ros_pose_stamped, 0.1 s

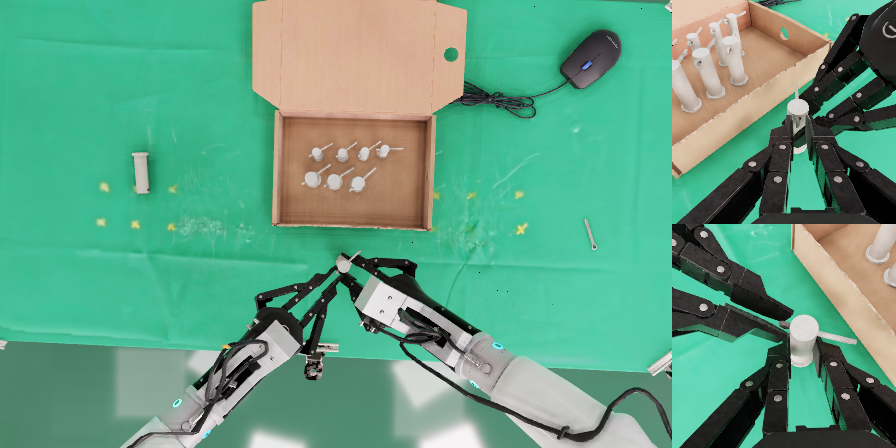R 358 -4 28, 36 64 -68, 87 -49 0, 19. L 343 14 63, 62 -65 -45, -72 -69 0, 11. Camera 455 -1 871, -4 1 -100, 1 -100 -1
right_pose: {position: {x: 0.3582, y: -0.0036, z: 0.0283}, orientation: {x: -0.791, y: -0.462, z: -0.347, w: 0.201}}
right_gripper: {position: 0.0186}
left_pose: {position: {x: 0.3427, y: 0.0143, z: 0.0630}, orientation: {x: 0.781, y: -0.335, z: 0.484, w: 0.207}}
left_gripper: {position: 0.0112}

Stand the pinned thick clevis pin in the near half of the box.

right_pose: {position: {x: 0.3582, y: -0.0039, z: 0.0284}, orientation: {x: -0.791, y: -0.462, z: -0.346, w: 0.202}}
right_gripper: {position: 0.0000}
left_pose: {position: {x: 0.3361, y: 0.0211, z: 0.0636}, orientation: {x: 0.783, y: -0.334, z: 0.482, w: 0.207}}
left_gripper: {position: 0.0111}
